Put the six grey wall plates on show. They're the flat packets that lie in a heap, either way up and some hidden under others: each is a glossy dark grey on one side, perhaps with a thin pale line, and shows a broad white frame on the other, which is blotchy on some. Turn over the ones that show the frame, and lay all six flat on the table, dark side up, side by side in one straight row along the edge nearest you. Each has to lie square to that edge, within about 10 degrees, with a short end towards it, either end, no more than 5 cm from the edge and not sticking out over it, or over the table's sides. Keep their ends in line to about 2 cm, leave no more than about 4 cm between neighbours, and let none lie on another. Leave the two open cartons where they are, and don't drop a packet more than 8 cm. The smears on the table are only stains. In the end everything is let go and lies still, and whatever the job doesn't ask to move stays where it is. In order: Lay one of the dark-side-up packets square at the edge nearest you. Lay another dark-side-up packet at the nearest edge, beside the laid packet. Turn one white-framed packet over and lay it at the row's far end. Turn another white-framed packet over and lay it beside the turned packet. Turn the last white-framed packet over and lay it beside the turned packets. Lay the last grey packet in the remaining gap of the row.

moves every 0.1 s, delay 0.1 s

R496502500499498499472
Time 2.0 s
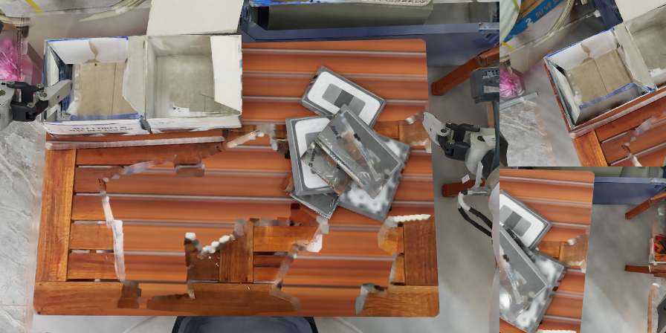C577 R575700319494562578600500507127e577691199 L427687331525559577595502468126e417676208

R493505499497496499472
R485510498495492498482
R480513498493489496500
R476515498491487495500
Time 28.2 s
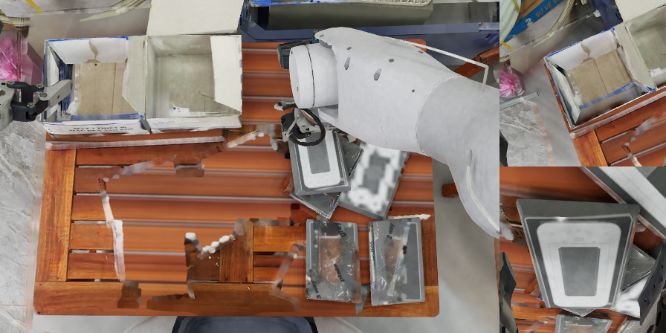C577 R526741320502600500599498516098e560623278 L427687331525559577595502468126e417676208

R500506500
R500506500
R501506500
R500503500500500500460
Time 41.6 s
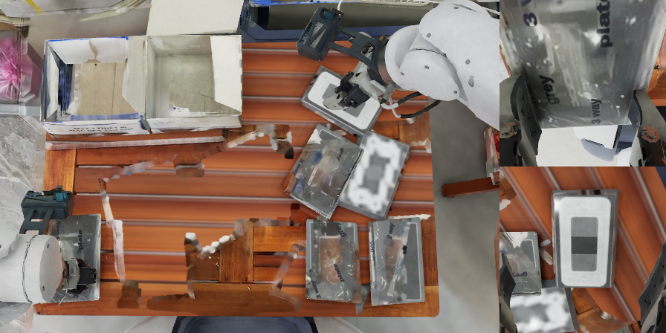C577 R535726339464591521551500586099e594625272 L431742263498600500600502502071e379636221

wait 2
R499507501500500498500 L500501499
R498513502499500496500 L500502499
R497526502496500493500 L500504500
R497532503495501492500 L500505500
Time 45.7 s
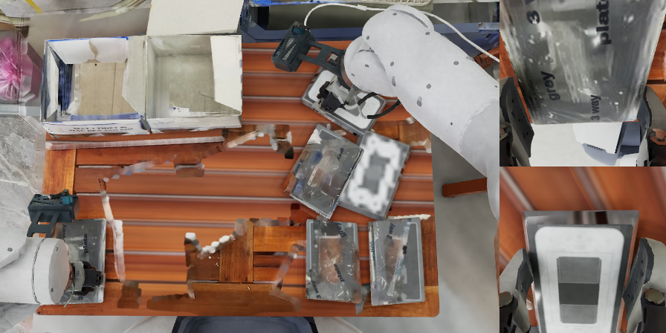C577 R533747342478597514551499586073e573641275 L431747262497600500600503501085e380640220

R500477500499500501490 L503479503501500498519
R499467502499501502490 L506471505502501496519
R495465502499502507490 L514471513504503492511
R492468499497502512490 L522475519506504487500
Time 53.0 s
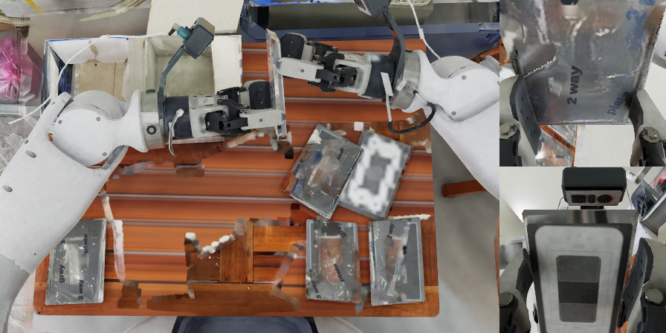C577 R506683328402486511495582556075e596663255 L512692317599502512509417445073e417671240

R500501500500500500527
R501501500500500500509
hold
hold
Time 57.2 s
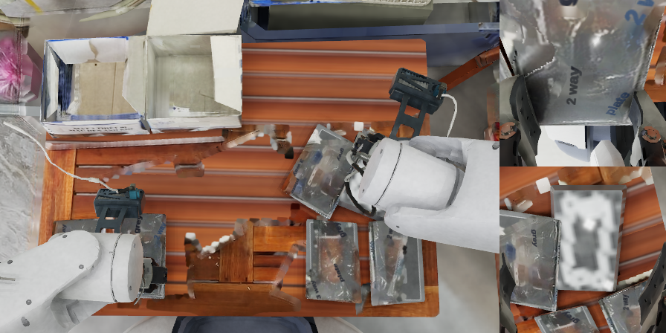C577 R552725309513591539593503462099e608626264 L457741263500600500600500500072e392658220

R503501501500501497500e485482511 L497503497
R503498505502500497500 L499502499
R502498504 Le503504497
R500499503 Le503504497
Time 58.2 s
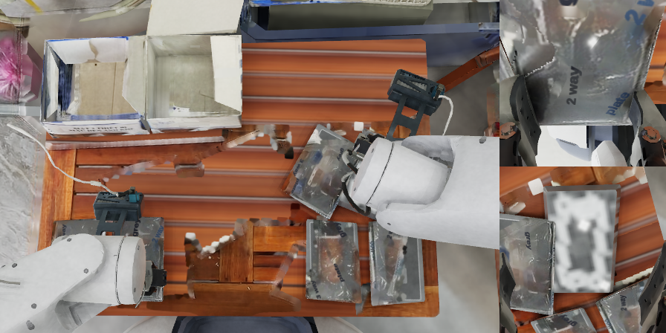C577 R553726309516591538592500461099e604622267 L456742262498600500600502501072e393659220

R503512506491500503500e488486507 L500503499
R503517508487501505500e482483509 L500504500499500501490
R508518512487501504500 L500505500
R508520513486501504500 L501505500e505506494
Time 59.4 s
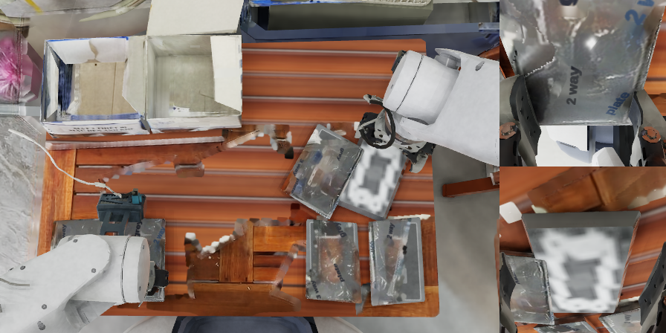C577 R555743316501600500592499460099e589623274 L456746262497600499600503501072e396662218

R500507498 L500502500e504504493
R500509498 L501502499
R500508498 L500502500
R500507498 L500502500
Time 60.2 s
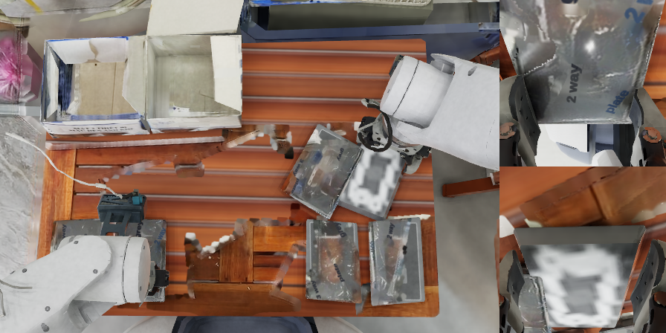C577 R555747315501600500592499460071e588626275 L456747262497600499600503501084e397663216

R501501499499500500460
R501501499499500501460
R500501499500500500460
hold
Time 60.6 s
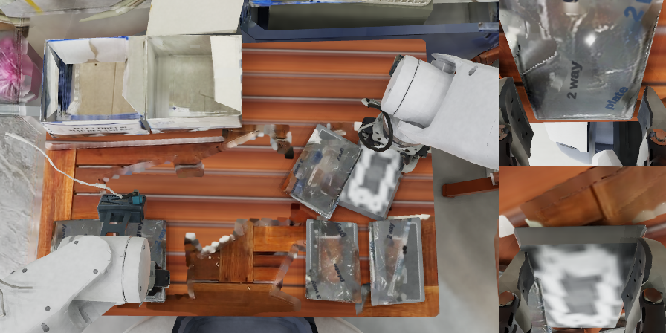C577 R555747316500600500592499460071e588626275 L456747262497600499600503501086e397663216

hold
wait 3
R500495499 L500495500
R500489499 L500490500
R499477502501500501490 L501480503501500499518
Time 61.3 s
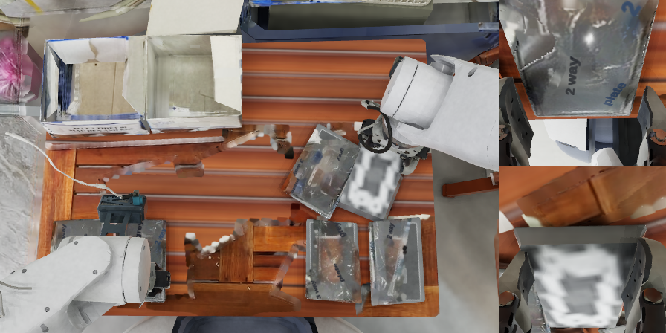C577 R555746314501600499592499460071e588625274 L456746262497600498600503501086e396663216

R498468505502500502490 L502472506501500497518
R492467508504498507490 L507473513502501492511
R487469508505497511490 L510476518503502488500
R484473507506496514490 L512479521504503486500
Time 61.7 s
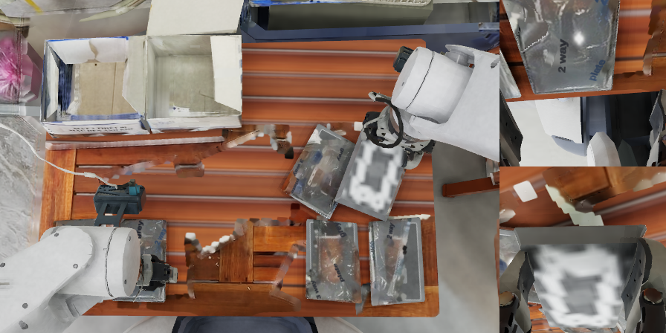C577 R552735315492600502592508463071e595617272 L460735265509600500600491499104e394660216

R481475508507494516490 L513481523504503484500
R481476507506494517490 L513482523503502483500
R481476508506495517490 L513483524503501484500
R482477509507495516490e522504488 L513483524504502484500
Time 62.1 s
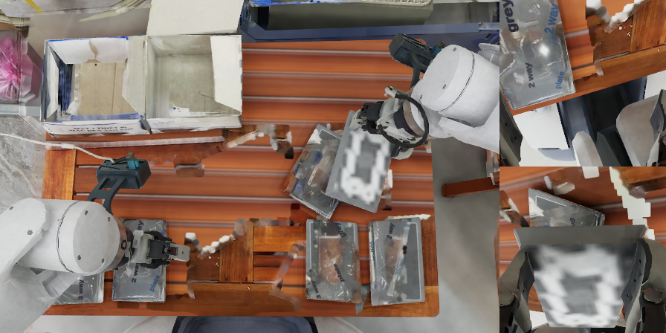C577 R545727317470595509591531472071e602614268 L466728273530595502595470494104e393660214

R482477508507495516490e521506488 L514482523504502484500
R480477506506496517490 L513483523503502484500e502502505
R480478506506495517490 L514483524503502483500e503503508
R481478507507495517490 L512483525503502484500
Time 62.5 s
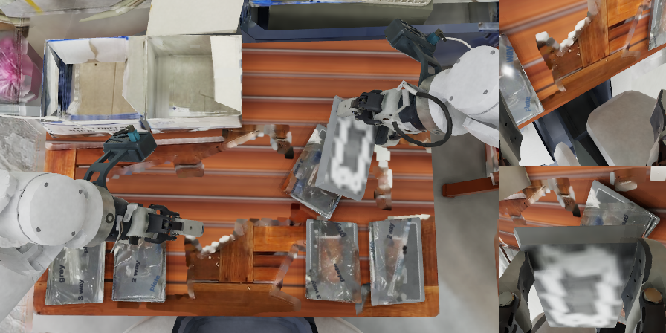C577 R537718320448584515582554483071e609616264 L474720281554584503584447488104e395662215

R483479508507495516490 L513482524503502484500
R483478507506495516490 L513482524503502484500
R482478508506495517490 L514482524503502483500
R483479508507495517490e504518496 L514482525503502483500
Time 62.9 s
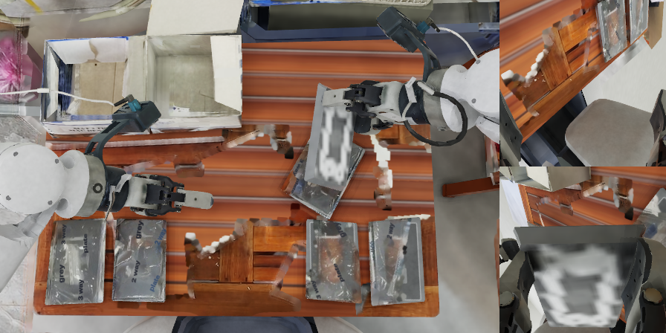C577 R529709322427567517567574496070e612620262 L481713290573568503567428482104e399665218

R483480508507496516490e502519497 L514483525503502484500
R482478508506496516490 L514482524503503484500e510505521
R482478508506495517490 L515482523503503483500e510504523
R482478508507495517490 L515483523503503484500
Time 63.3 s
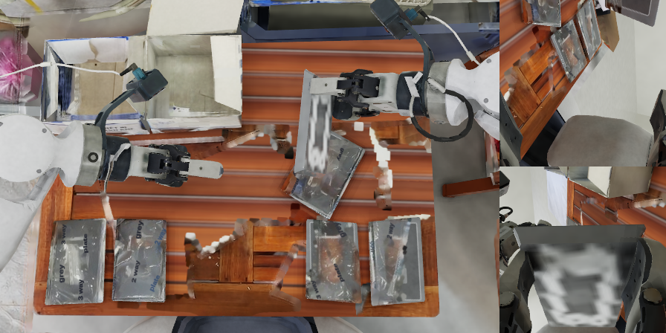C577 R520700324411542515544589511070e611628262 L488703301590544502543413476104e406669226

R482480507506495516490 L515483522502503483500
R481479507506495516490 L515482523502503483500
R482479508507495516490 L515483524502503484500
R483480508506496516490 L516483523503503484500e514497530
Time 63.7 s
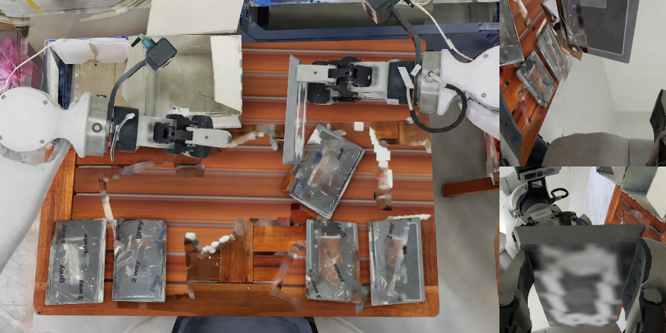C577 R514692326403521511523595521070e606634264 L494696308597524498522407472104e412671234

R483481508505496515490e481528502 L515484521502502484500e513494530
R488486506504497511490e486524500 L510492515501502490500
R492488507503500508490 L508495510501502494500
R497493505502500504490 L504497505
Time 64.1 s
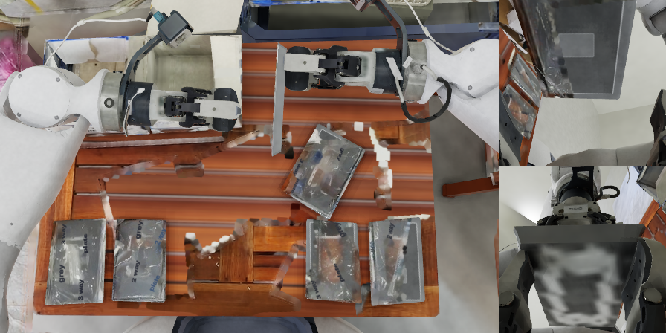C577 R508686328400502506503596529070e600643265 L500690315600503495502405469104e418670244

R498497503 L501499502e496496504
R500498503 Le495496502
R500497502 L499502500
R500497502
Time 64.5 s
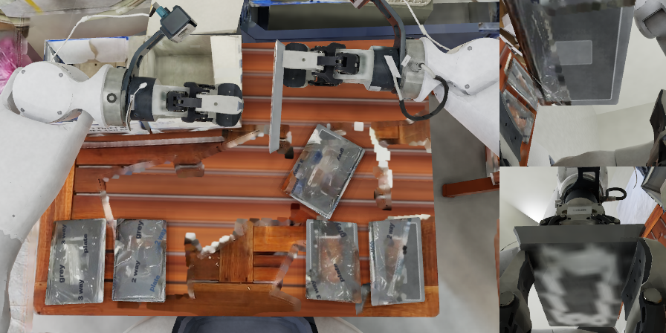C577 R507686328400501505502595530070e598644265 L501690316600502495501405469104e419669246

R500497502
R500497502
R500498501
hold
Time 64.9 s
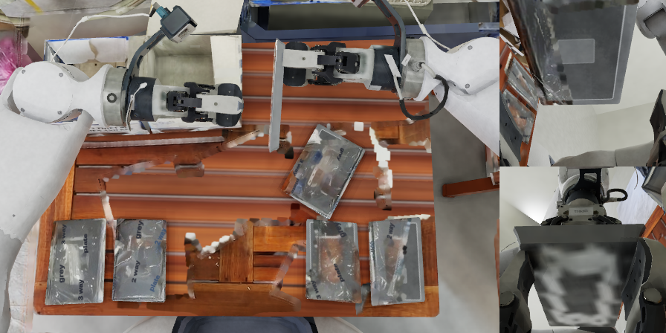C577 R507685329400500506502595530070e598644266 L501690316600503495501405469104e419669246

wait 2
L503500500
L506500500
L512500499
L516499499499500500500e498497503
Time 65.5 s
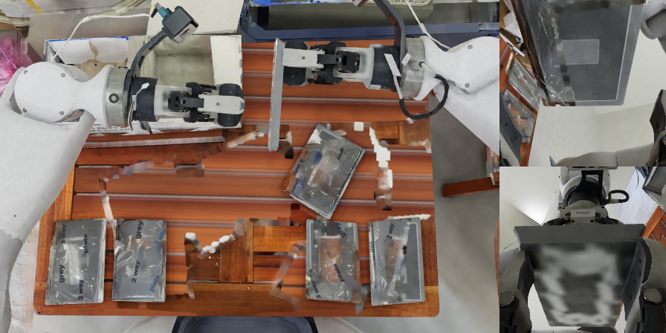C577 R507685329400500506502595530070e598644266 L502690316600503495501405469104e419669246

L513499498e495496504
L510501497
L509500499
L509498499
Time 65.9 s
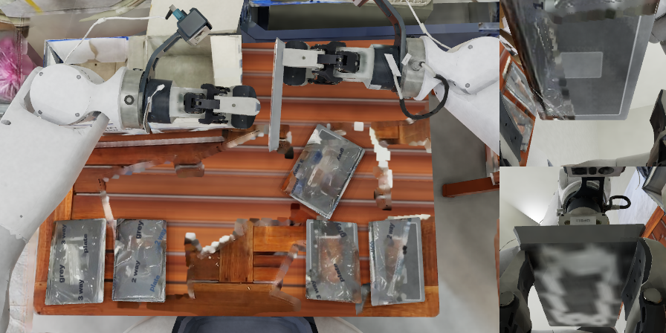C577 R507685329400500506502595530070e599644266 L506690316600503495502405470104e419668247

L509498499
L508499499
L508499499
L509499499e498498502
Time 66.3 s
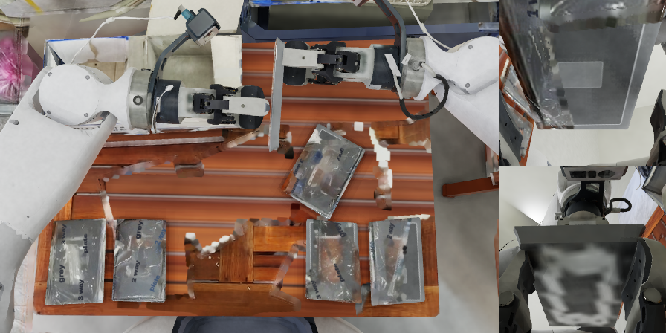C577 R507685329400500506502595530070e599644266 L509690315600503495502405470104e420668247

L507499499e496497502
L502500498500500500460
L500499500500500500460
L501499499500500500460
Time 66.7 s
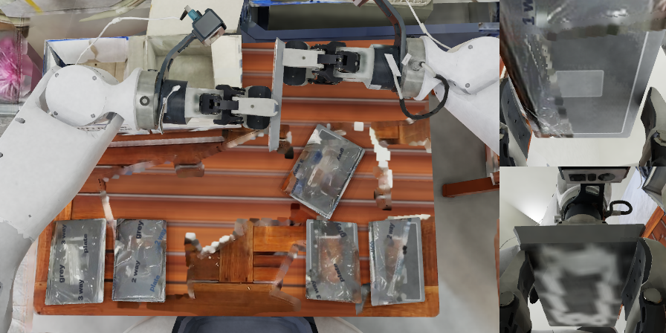C577 R507685329400500506502595530070e599644266 L511690315600503496502405470081e419668248

L501499499500500500460
L501499499500500500460
L501499499500500500460
hold
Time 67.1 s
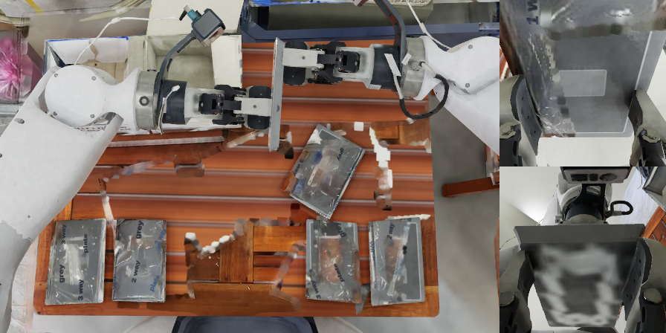C577 R507685329400500506502595530070e599644266 L511690315600503496502405470072e419668248

hold
hold
hold
R500501501500500500535
R500501501500500500535
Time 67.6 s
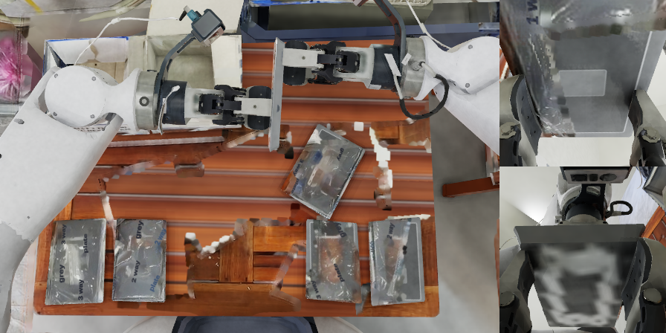C577 R507685329400500506502595531073e599644266 L511690315600503496502405470072e419668248

R500500500500500500529
R498499498500500500510
hold
hold
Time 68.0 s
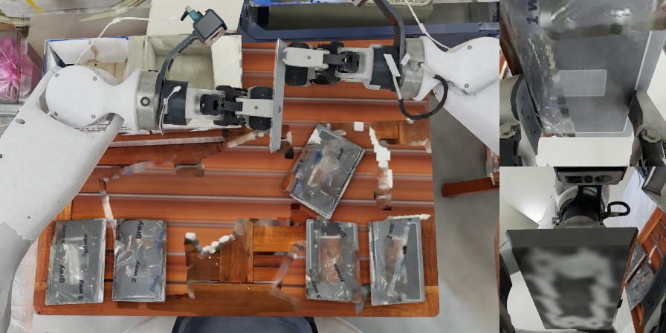C577 R507685329400501506502595530104e599644265 L511690315600503496502405470072e419668248

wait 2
R507500500 L497500500
R513500500 L495500500
R519503499499502497495 L491503496498499504490
R521506498499504494495 L489505494496498508490
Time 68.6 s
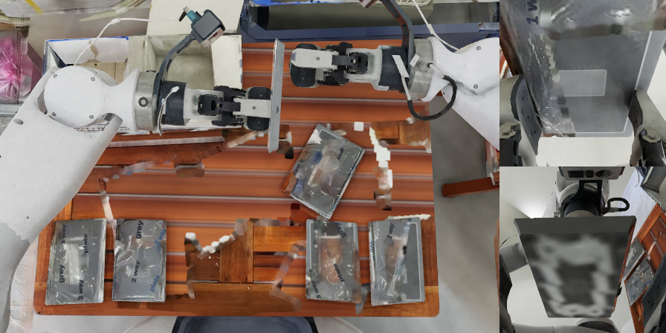C577 R511686328400502506503595530103e601643264 L510690315600504496503404471072e418667247

R516510495498507489500e529492484 L492506489495498512490
R509513493498509486500e530489483 L495507485495497515490
R504509492498509487500 L497507482494497515490
R504511491497508486500 L497508481494498515490
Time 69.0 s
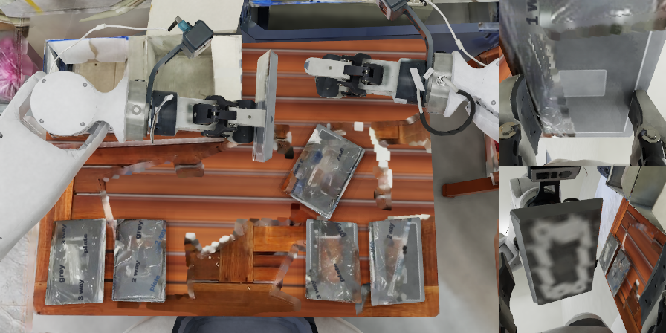C577 R517691327404520518524594525100e611639258 L506694311597523500522405479072e409665243

R504512491498508485500 L498508481494498516490
R505512491498509485500 L497507482494497516490
R504512490498509485500 L498507482494497515490
R504513490498508485500 L497508482494497515490
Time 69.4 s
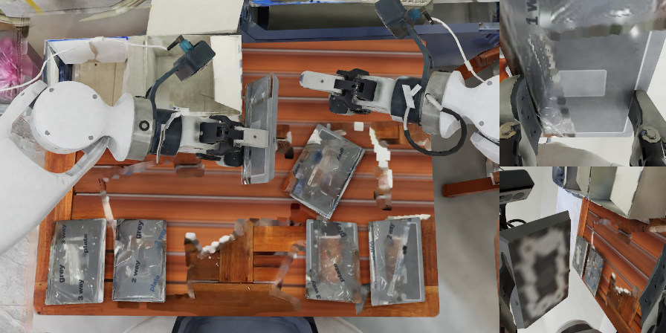C577 R520698324416545531550585514100e618633254 L504698303588548502548413491072e402661240

R504512490498508485500e507497494 L497507482494498515490
R504512491498509485500e505499495 L497507483494498516490
R503511491498509486500 L498506484494497516490
R503512491497508486500 L498506484494497515490
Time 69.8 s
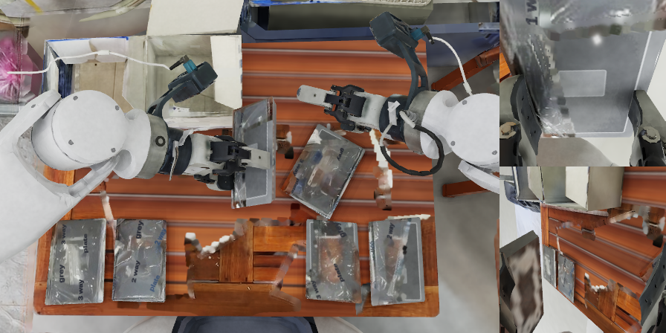C577 R523704321431562538568573503100e620631252 L502702297576565500565424501072e400659240

R503513492498508485500 L498506484494498515490
R502513491498508485500 L497506484494498516490
R502513490498508485500 L497508483495498515490
R503513492498508485500 L497511482496499515490
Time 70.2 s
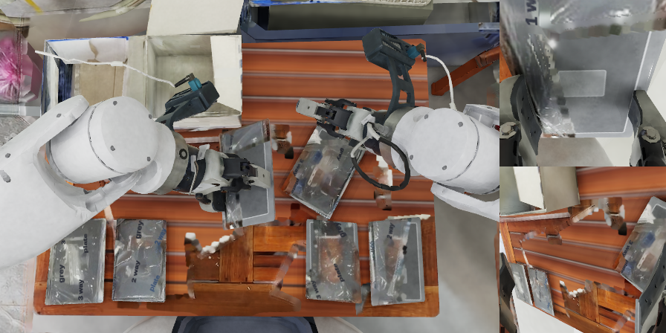C577 R526710318453578543582556489100e618630255 L500705291558581497581442511072e400657244

R501512492498508487500 L493519481498501515490
R501511492498507488500 L490524481500502514490
R499509493498505491500 L491521484500502510490
R499508495499504492500 L486523486501502512490e491454535
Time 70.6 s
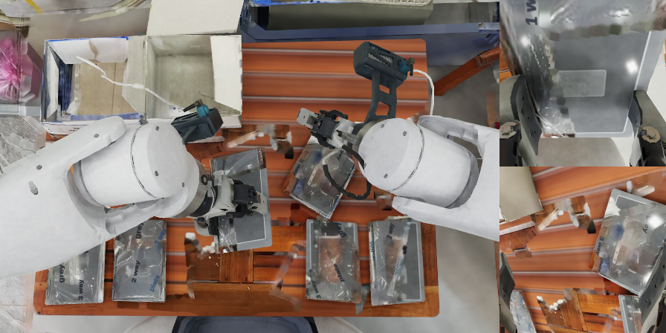C577 R528715315475587543589538476100e612632260 L497713283542590494590459512072e401653250

R502510496499506490500 L481527486503504515490
R502510495499506490500e480499514 L481527484502504514490
R501510494498505491500e479495515 L484527483502504513490
R505509498499505488500 L485528482502504513490
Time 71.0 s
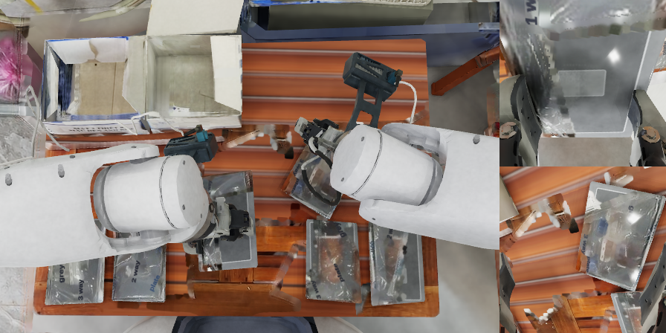C577 R529720312493591541591523466100e604634265 L490725277524597497597477508071e402638263

R504508498499506489500 L485526482501504512490
R502507498500505491500 L486523486501503511490
R503506499500503492500 L488520489501502509490
R502505499500502494500e480488510 L490516492502502507490
